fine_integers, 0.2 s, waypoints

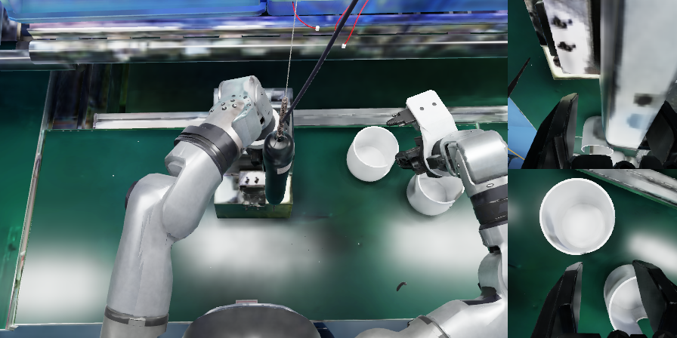R 335 -251 118, 38 16 -91, 38 -92 0, 39. L 324 -42 124, -8 -32 -94, 100 -6 -7, 45. Camera 15 1 868, 37 0 -93, -1 -100 0
33529,-25104,11777,-29315,-5803,-6350,3922,32379,-4234,12430,21241,20232,-4230,4455

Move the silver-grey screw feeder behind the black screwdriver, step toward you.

33481,-25110,11696,-29348,-5729,-6292,4038,32473,-2245,16420,21284,19851,-4219,4568
